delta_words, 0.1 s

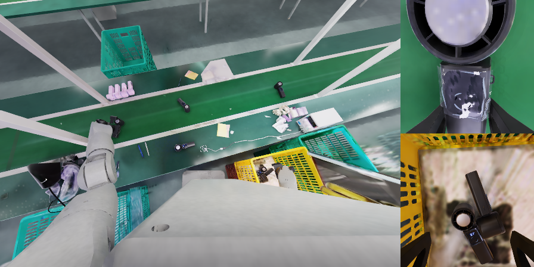R 682 1029 20, 31 95 8, 18 2 -98, 79. L -687 881 327, -22 96 18, 97 24 -8, 40. Base. Camera 918, 1 94 33, 100 -1 0

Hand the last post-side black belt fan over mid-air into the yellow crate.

R up 26 away 1 tipright 1 open 1 L right 2 up 5 near 1 tipaway 0 close 40 B500500500
